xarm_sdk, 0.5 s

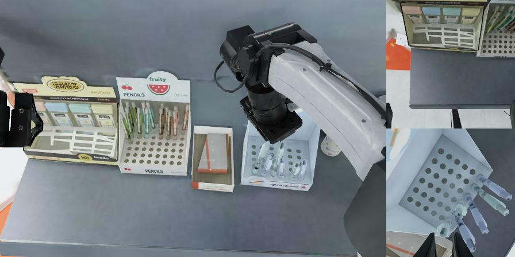R 369 -143 161, 12 -29 -95, -89 -45 2, 17. L 276 287 324, 49 -2 -87, -1 -100 1, 98. Camera 10 16 706, 56 0 -83, 0 -100 0
right.set_servo_cartesian([368.9, -142.8, 160.7, 178.5, -18.3, -62.5])
right.set_gripper_position(151)
left.set_servo_cartesian([275.8, 287.0, 323.9, 179.2, -29.1, -0.2])
left.set_gripper_position(850)

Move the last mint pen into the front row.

right.set_servo_cartesian([366.5, -138.9, 150.8, 176.2, -16.3, -60.5])
right.set_gripper_position(148)
left.set_servo_cartesian([275.8, 287.0, 324.2, 179.1, -29.2, -0.1])
